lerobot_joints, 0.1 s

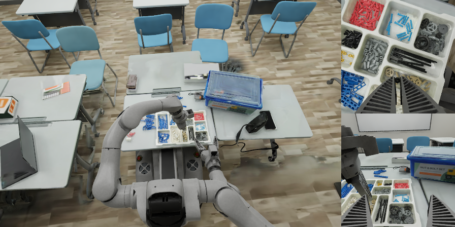R joints -167 -43 22 -164 40 -8 -35, 362 -249 158, 93 2 -37, 2 -100 -3, 119. L joints -24 -5 123 -70 -108 54 -13, 488 -130 55, 6 -19 -98, -95 -33 1, 9. Camera -129 -33 1271, 53 -1 -85, -5 -100 -3
{"right_j1.pos": -167.4, "right_j2.pos": -43.0, "right_j3.pos": 21.5, "right_j4.pos": -164.2, "right_j5.pos": 40.1, "right_j6.pos": -7.9, "right_j7.pos": -35.1, "right_grip.pos": 99, "left_j1.pos": -24.2, "left_j2.pos": -5.2, "left_j3.pos": 122.7, "left_j4.pos": -70.4, "left_j5.pos": -108.4, "left_j6.pos": 54.2, "left_j7.pos": -12.7, "left_grip.pos": 8}

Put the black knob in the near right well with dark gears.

{"right_j1.pos": -167.4, "right_j2.pos": -43.0, "right_j3.pos": 21.5, "right_j4.pos": -164.2, "right_j5.pos": 40.1, "right_j6.pos": -7.9, "right_j7.pos": -35.1, "right_grip.pos": 99, "left_j1.pos": -22.3, "left_j2.pos": -8.0, "left_j3.pos": 120.0, "left_j4.pos": -67.8, "left_j5.pos": -108.4, "left_j6.pos": 55.2, "left_j7.pos": -11.5, "left_grip.pos": 6}
